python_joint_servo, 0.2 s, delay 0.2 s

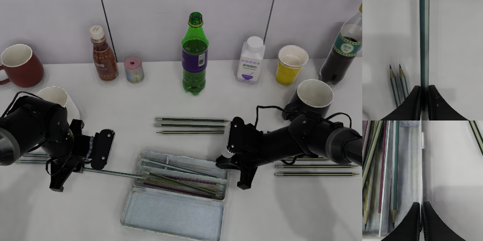R joints 14 110 -58 60 41 -112, 339 -82 29, 12 65 -75, 98 -20 -1, 2. L joints -15 96 -64 4 56 80, 317 227 59, 9 1 -100, -98 16 -9, 6. Camera 5 1 713, 55 1 -84, 0 -100 -1
right.servo_j([0.237, 1.912, -1.021, 1.052, 0.708, -1.947])
right.gripper.move(0.002)
left.servo_j([-0.263, 1.671, -1.117, 0.072, 0.980, 1.388])
left.gripper.move(0.006)

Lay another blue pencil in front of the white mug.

right.gripper.move(0.000)
left.servo_j([-0.033, 1.636, -1.053, 0.029, 0.883, 1.579])
left.gripper.move(0.000)
